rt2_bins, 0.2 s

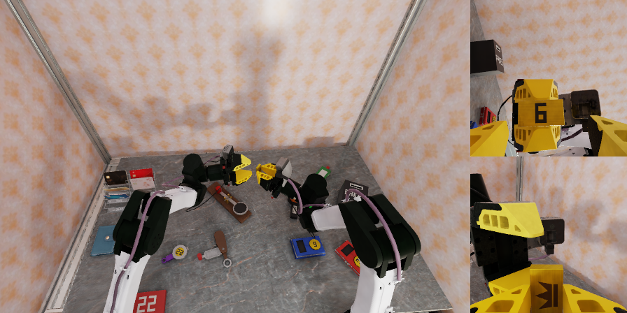R 450 -104 204, 61 78 11, 77 -62 11, 22. L 465 -59 207, 0 -99 12, -7 12 99, 57. Camera -49 8 800, 69 -3 -72, -6 -100 -1

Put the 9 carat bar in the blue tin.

0 128 128 128 128 128 128 212 128 123 128 128 128 128 99
